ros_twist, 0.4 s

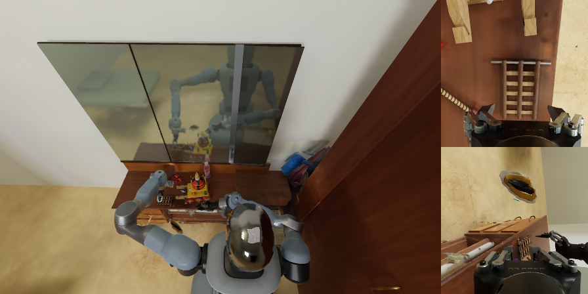R 358 256 136, 4 88 -47, 12 46 88, 28. L 466 553 56, 0 20 -98, -100 -3 -1, 88. Camera -124 76 1340, 66 2 -75, 3 -100 0

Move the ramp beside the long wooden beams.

right_twist: {linear: {x: 0.000, y: 0.000, z: 0.000}, angular: {x: 0.00, y: 0.00, z: 0.00}}
right_gripper: {position: 0.027}
left_twist: {linear: {x: 0.006, y: 0.009, z: -0.050}, angular: {x: 0.08, y: -0.02, z: 0.00}}
left_gripper: {position: 0.088}
